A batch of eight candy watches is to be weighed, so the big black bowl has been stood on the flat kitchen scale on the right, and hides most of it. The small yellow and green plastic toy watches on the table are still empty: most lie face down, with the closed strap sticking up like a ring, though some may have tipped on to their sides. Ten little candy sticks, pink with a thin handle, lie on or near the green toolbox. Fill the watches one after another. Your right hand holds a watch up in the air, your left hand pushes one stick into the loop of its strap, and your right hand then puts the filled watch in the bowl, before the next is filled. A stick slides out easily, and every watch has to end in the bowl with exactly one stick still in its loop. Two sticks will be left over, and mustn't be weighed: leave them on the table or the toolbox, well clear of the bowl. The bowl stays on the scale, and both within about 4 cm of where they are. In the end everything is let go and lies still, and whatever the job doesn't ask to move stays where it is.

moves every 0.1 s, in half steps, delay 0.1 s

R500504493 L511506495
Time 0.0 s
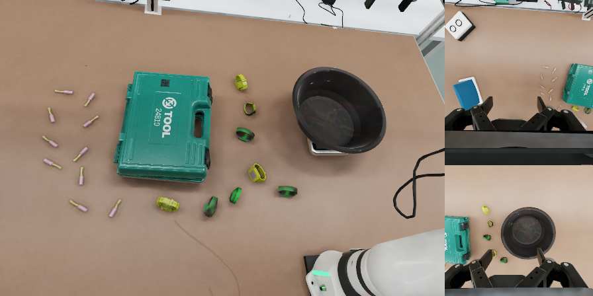C561 R628607400503600498600497507090e634551284 L365586381505600497599496513090e379541271

R500510486 L521514490
R499520466 L553530475
R497528450 L572542464
R497542428 L591554452
R494550419503500502500 L597560451503500502500
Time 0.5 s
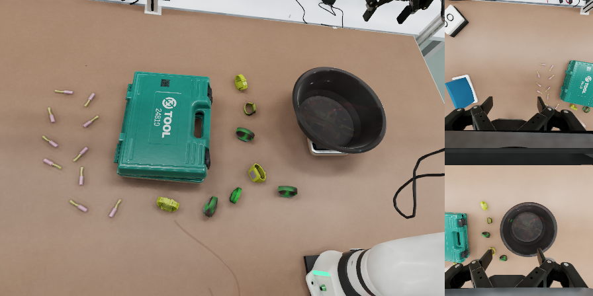C561 R628612392503600497600497507090e634549276 L377592375505600496599496512090e381539264

R493554412 L600562451
R495554410 L601562449
R495554413503500502500 L598560450
R494554415 L599560452502498501500
R495554413 L600560451
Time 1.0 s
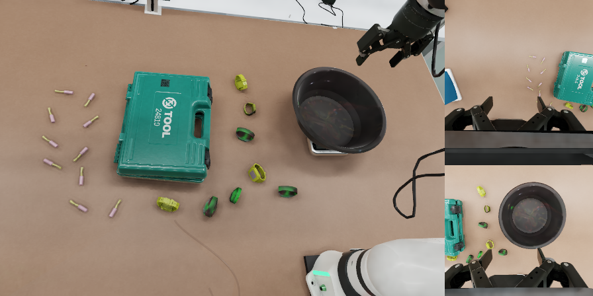C561 R627625369502600499600498506090e635547252 L403608362504600497599497512090e386537251

R496554411 L598560450503500502500
R494554415503500502500 L598560450
R494552415 L600560451
R494542429 L599560452
R497534443 L597560454502500501500
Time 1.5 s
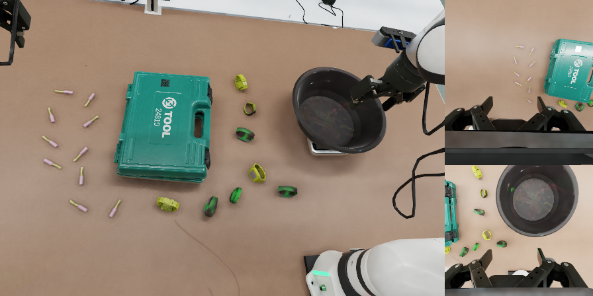C561 R626639347501600500600499507090e636551231 L430624349502600498599498512090e389537246

R496522466 L600560453
R497516476 L600560453501498503500
R497506491 L597560454
L598560457503500502500
L590554461
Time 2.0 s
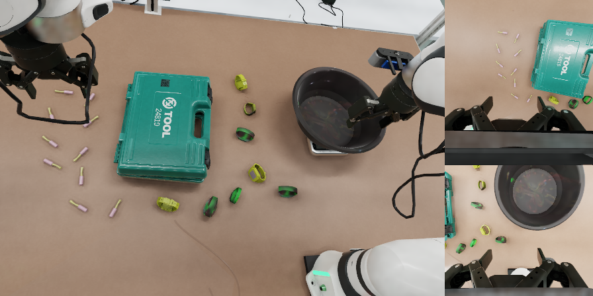C561 R626644339501600500600499507090e636554223 L456639336501600499599499513090e392538251

L579548464
L553532478
L534520489
L511506498
L504500498
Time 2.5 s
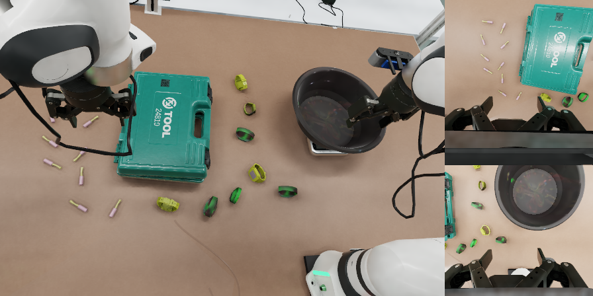C561 R626643340500600500600499507090e636554223 L471649329501600500599499513090e396540259

hold
hold
R495510497499500502489 L492508502499502502460
R491520492499502502489 L482518502499504502460
R479546481500504500491 L462542506500514500460
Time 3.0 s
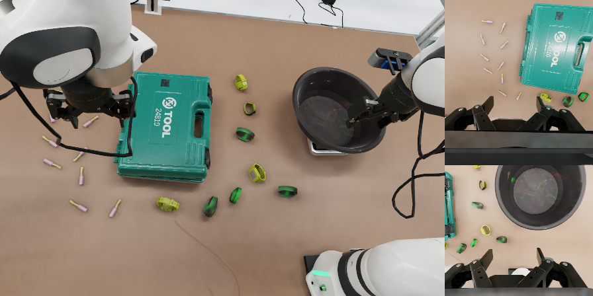C561 R625644339500600500600500506083e636554223 L470649329500600499599500512081e396540259

R467566474501504498500 L448558509501522498460
R455588463499506497500 L431578510501530498460
R452596461498508499500 L427586512501540498468
R450600460498508499500 L430598511501546498478
R450600463498508499500 L436602510501546498489
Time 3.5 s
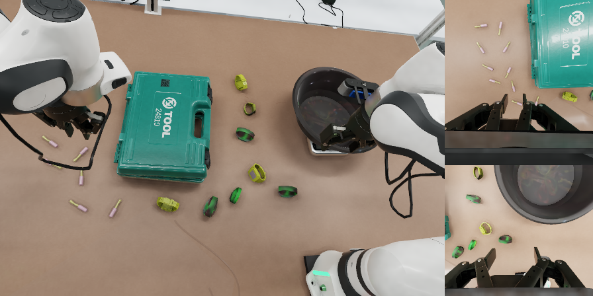C561 R615664330501600498600499501079e636554223 L455668331500600499599500484029e395540261

R449600461497508498500 L446608510500544500500
R449600461497508498500 L452610511501542498500
R455588466498506499500 L470600509501530498500
R461576472500504500500 L480590508501520498500
R473550482 L493558507502510501500
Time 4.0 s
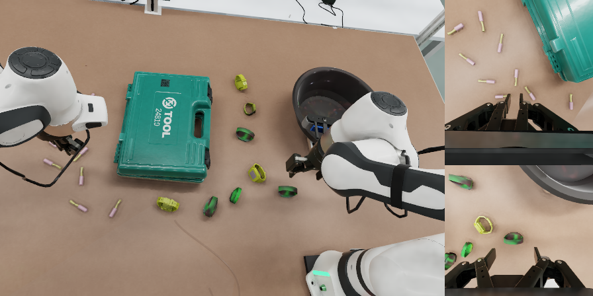C561 R603689320502600496600497494079e634549236 L442695333501600499587499450022e395544275

R482532488500502500500 L501538503
R493512496 L502512501
R498504499
hold
hold
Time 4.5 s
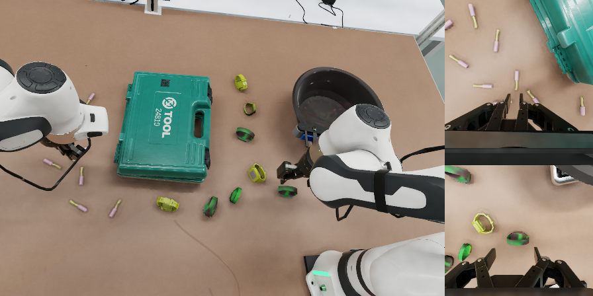C561 R600694318502600496600497493079e632548244 L442701333500600500586500448022e396548283

R503518499498502499500 L500518500
R503538499 L500536500
R504560501 L502550501
R504566501 L502548504
R504556498 L502534504
R503544499 L503524502
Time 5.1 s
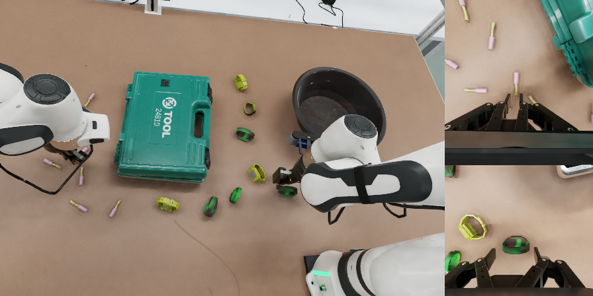C561 R601706317503600495600497491079e628547259 L442711333500600499585499448022e398553290

R500528500 L502514501
R501520503 L501510503
R499510502500500500460 L502506501500500500477
R499502502500500500460 L502502501500500500477
R500500500500500500460 L500500500500500500480
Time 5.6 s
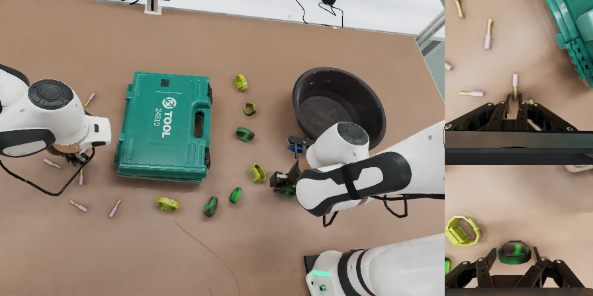C561 R601712317503600495600497492071e626548271 L442714333500600500585500448014e400555292

R500500500500500500460 L500500500500500500491
R501500498500500500460 L500500500500500500494
R501500498500500500460 L500500500500500500494
R501500498500500500460 L500500500500500500494
R501492498 L500486500
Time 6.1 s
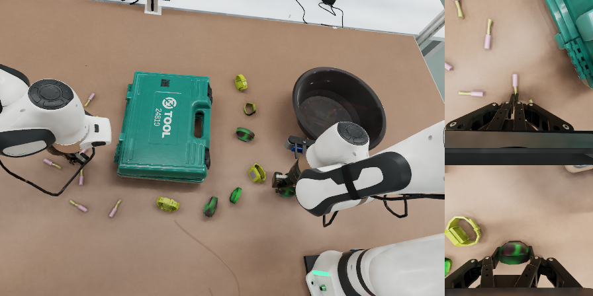C561 R601712317503600495600497491060e626548270 L442714333500600500585500448006e399554292

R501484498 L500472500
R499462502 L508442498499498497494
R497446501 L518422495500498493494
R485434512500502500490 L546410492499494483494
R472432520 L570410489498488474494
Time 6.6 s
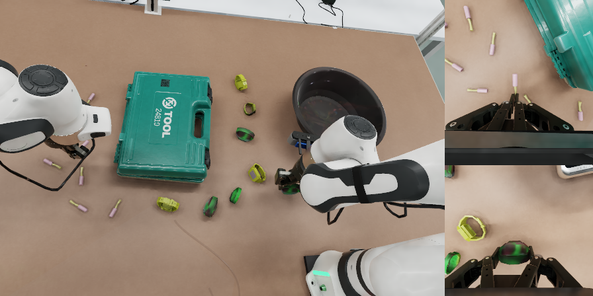C561 R600704318503600496600497491060e628547259 L446701334505600501586496450006e396549284

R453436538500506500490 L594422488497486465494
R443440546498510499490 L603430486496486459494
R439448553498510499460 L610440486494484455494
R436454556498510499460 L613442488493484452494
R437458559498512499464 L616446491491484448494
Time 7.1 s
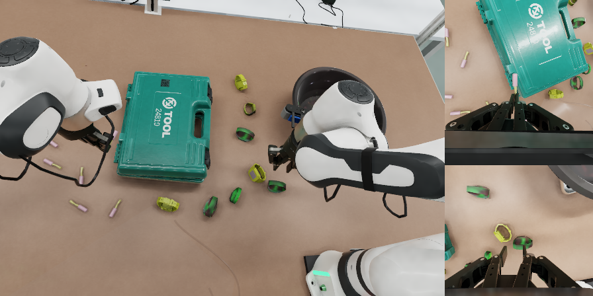C561 R587688329502600496599498484033e629547250 L472682331538592501586465463006e394543272

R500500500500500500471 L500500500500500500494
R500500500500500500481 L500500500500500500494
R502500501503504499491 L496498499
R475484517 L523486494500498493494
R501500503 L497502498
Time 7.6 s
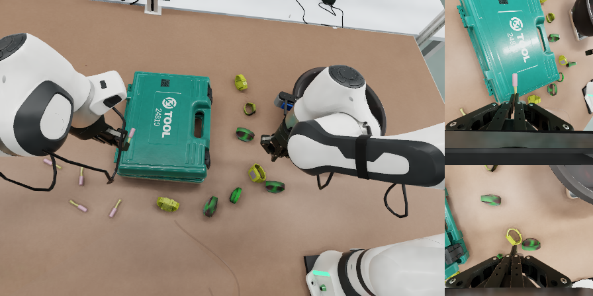C561 R581684333502600496598498481000e628547253 L482677330550587501582453468006e394543272

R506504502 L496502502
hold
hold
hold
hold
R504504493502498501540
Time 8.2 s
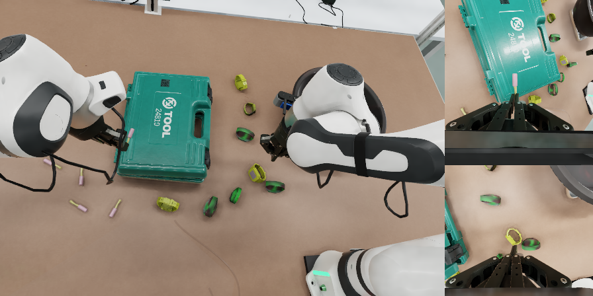C561 R582685333502600495598497481000e628547253 L481677330550587502583453468006e394543272

R510510485502498501540
R522522467503496502540
R528532454503494502540
R531536449505494503540
R529534449505496503540
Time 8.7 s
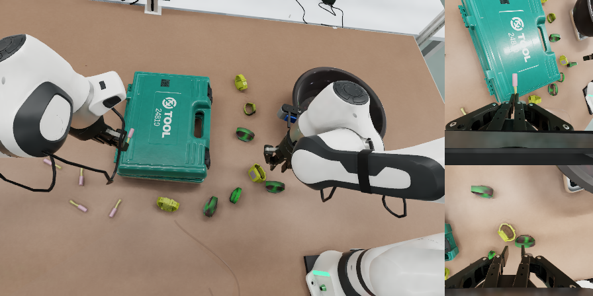C561 R586690325502600497599498484035e629547250 L481677330550587502583453468006e394543272

R520524466503498502533
R513514477503498502523
R503504495502498501514
R501502498502500501505
hold
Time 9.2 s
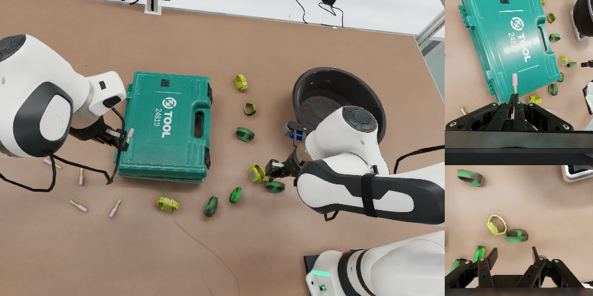C561 R590694319500600499599500487072e631547246 L481677330550587502583453468006e394543272

hold
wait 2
R501518498
R503536499500498500500
R502558501
R499566504
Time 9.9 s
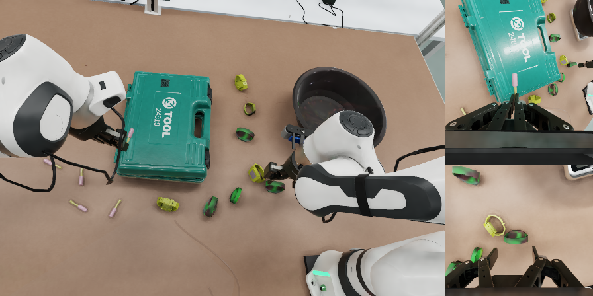C561 R591699318500600500599500487072e629547252 L481677330550587502583453468006e394543272

R498558506
R500546507
R501528510
R501520510
R499508509500500500460
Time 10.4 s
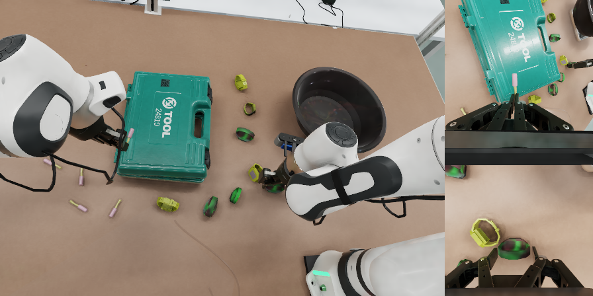C561 R591711319500600500599500487072e623549272 L481677330550587502583453468006e394543272

R499502504500500500460
R502498501500500500460
R503500499500500500460
R503500499500500500460
R501500498500500500460
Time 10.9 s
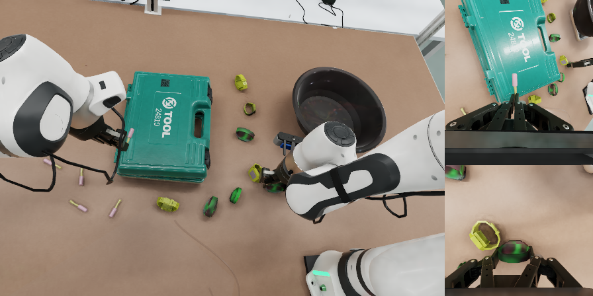C561 R591712320500600500599500487061e623549273 L481677330550587502583453468006e394543272

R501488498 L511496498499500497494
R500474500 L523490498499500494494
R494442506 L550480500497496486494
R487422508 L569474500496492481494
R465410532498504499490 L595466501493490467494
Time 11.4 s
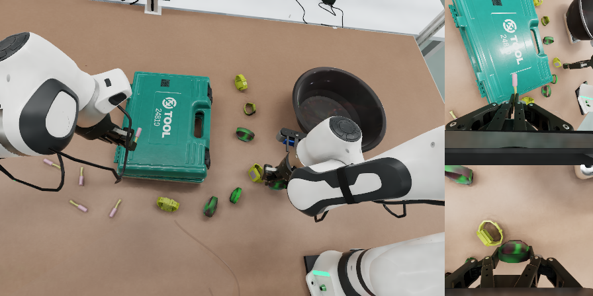C561 R590704321500600500599500487060e625548265 L488674330555583501580448471006e393545276

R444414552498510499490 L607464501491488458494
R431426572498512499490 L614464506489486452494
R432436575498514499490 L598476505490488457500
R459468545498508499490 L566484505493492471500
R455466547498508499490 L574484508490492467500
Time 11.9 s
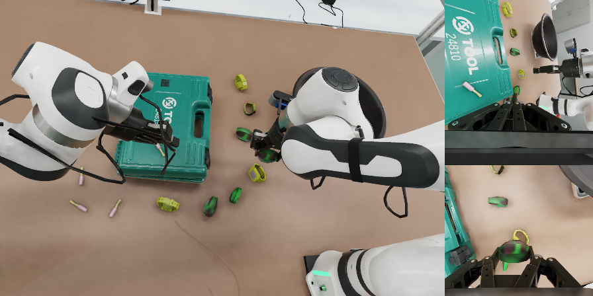C561 R575684335500600500598500478060e627547255 L514666331581559502558420484000e383562304

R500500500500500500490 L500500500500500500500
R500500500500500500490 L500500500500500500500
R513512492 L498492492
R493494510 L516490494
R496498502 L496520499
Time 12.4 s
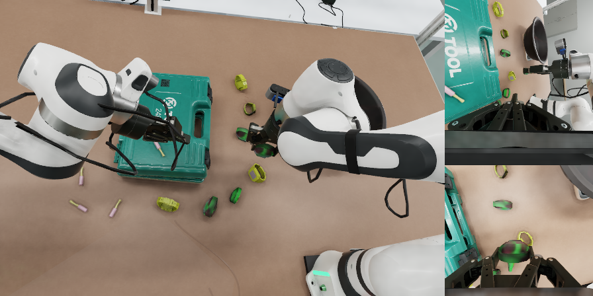C561 R574683337499600500597500476060e626547257 L519662331585553501553416487000e380571312

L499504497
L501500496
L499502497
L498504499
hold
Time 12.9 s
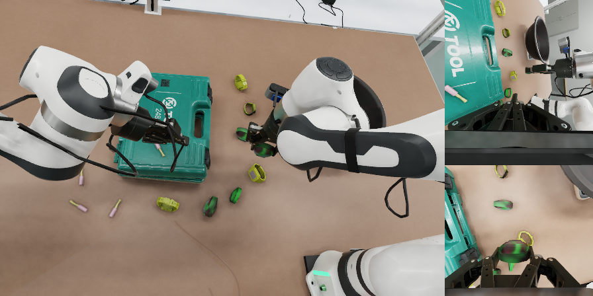C561 R573683337500600499597500476060e626547257 L519664331584553501553416487000e380572312

hold
hold
L497504501497498505523
L493508500493496510523
L488512499486490524520
L485520497481486533510
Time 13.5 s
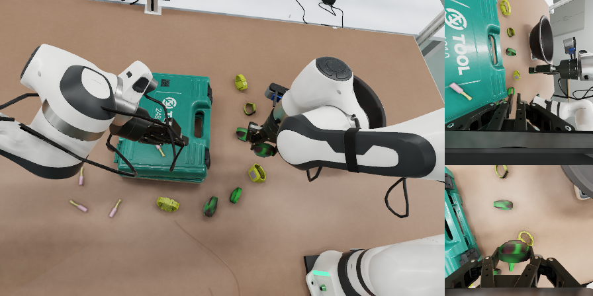C561 R573683337500600499597500476060e626547257 L517666331581558501558419491018e384566307

L492508502485488526500
L492510502486488524500
L484526506488490521500
L482522505487488527500
L491504499488488521500
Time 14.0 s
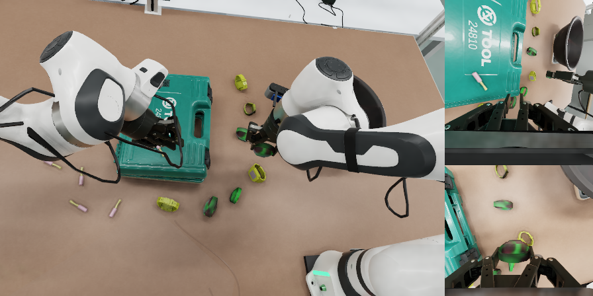C561 R573683337500600499597500476060e626547257 L514670332566575501575434509023e402551285

L482518498487484530500
L483516503490486522500
L480520501489482536500
L474524500486472543500
L466530504484466554500
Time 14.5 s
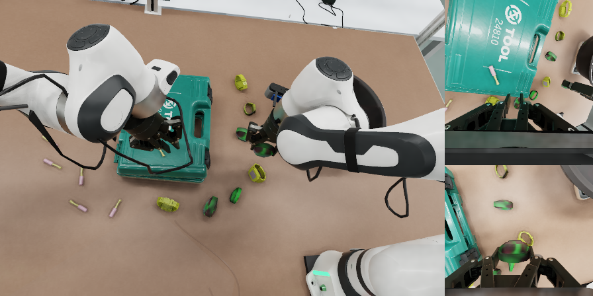C561 R573683337500600499597500476060e626547257 L510674331546589500585456527023e408551280

L472528506490468548500
L476526508493472543500
L485518505497480529500
L489510505500488519500
L495504504500494507500
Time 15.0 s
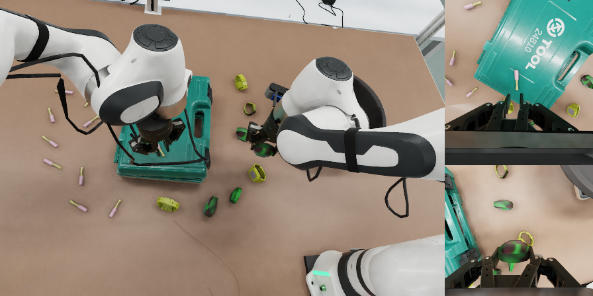C561 R573683338500600499597500476060e626547257 L503679331512599499586490551023e417555280

L494504501
hold
hold
L503520502
L505538503
L508550506
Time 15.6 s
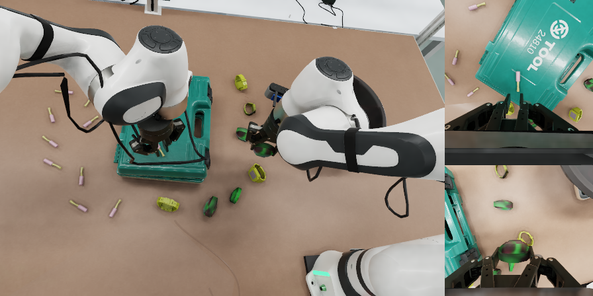C561 R573683338500600499597500476060e626547257 L503682331510599499585492552023e418556281

L507548504
L505532503
L503524502
L503514502
L502512501
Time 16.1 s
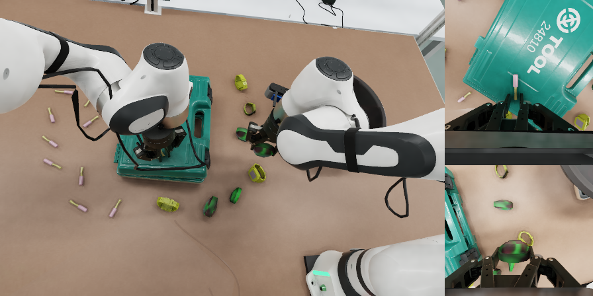C561 R573683338500600499597500476060e626547257 L504691332510599499585492552023e422561284

L502512501500500500476
L502512501500500500476
L500512500500500500480
L493512496499500502490
L493512496499500502494
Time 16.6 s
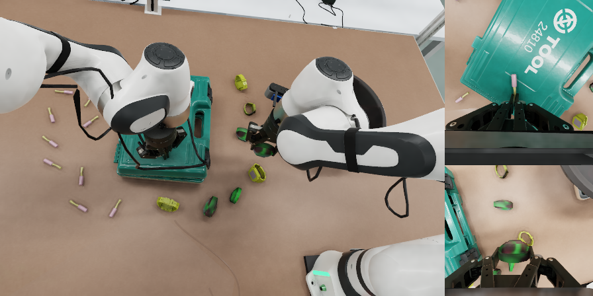C561 R573683338500600499597500476060e626547257 L505691332511599499585491552006e422561284

L493512496499500502494
L493512496499500502494
L493512496
L493512496
L493512496
L493512496
L493512496
L493512496
L493512496
L493512496
R497494505 L493500496
R491490511 L493486496
R477480523500504500490 L501460496499504494494
R467474531498506499490 L509438497503506485494
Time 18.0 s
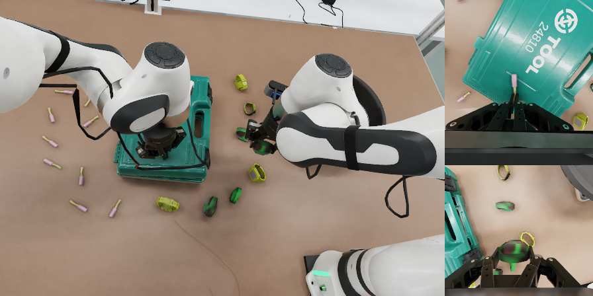C561 R572681339499600500597500475060e625547258 L505689332512599499585491552006e421560284

R453462546498508499490 L523434494504512469494
R445456555498508499490 L536442493504518457494
R440452559501508498490 L545456494506518451494
R442454555499510497490 L547462495509518451494
R453460546499508497490 L550468493511518450494
